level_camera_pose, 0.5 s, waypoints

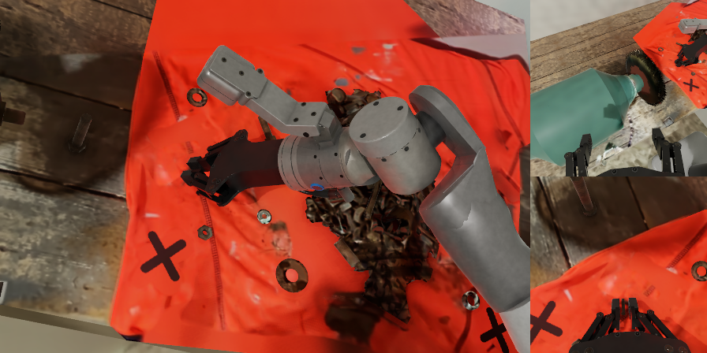R 208 712 372, -49 84 21, 39 0 92, 11. L -177 428 198, 39 58 71, 88 -2 -47, 72. Camera 727, 34 83 44, 92 -38 0
R552678343451584521539500592011 L456607300539558571588498453072

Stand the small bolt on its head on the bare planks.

R552679343451585520539500592000
